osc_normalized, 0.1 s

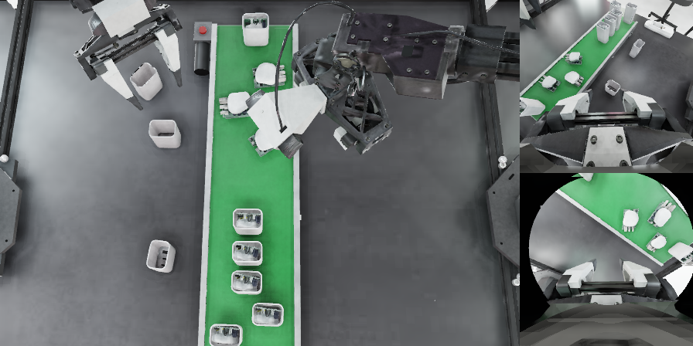R 118 -115 135, -1 -3 -100, 82 57 -2, 55. L 179 145 105, -61 -39 -69, -57 82 4, 62. Camera -155 -24 817, 28 2 -96, 0 -100 -2

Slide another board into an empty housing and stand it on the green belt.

[0.001, 0.173, -0.047, 0.030, -0.005, -0.006, -0.77, 0.101, 0.079, -0.026, -0.010, -0.016, 0.104, -0.99]
